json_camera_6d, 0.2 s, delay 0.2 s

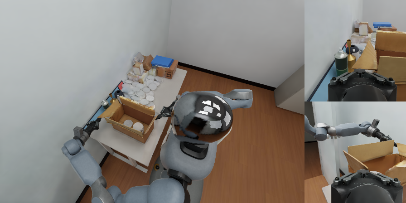R 27 134 952, -83 55 -9, -51 -69 51, 0. L -402 127 989, 24 -49 84, 97 21 -16, 0. Camera 1071, 0 -60 -80
{"right": {"position": [0.027, 0.134, 0.952], "rotation": [-0.218, -0.474, -0.853, -0.515, -0.686, 0.514], "gripper": 0.000}, "left": {"position": [-0.402, 0.127, 0.989], "rotation": [0.096, -0.848, -0.521, 0.966, 0.206, -0.158], "gripper": 0.000}}

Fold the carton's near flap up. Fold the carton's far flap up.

{"right": {"position": [0.005, 0.121, 0.951], "rotation": [-0.215, -0.470, -0.856, -0.517, -0.689, 0.509], "gripper": 0.000}, "left": {"position": [-0.383, 0.122, 0.971], "rotation": [0.100, -0.845, -0.525, 0.965, 0.212, -0.158], "gripper": 0.000}}
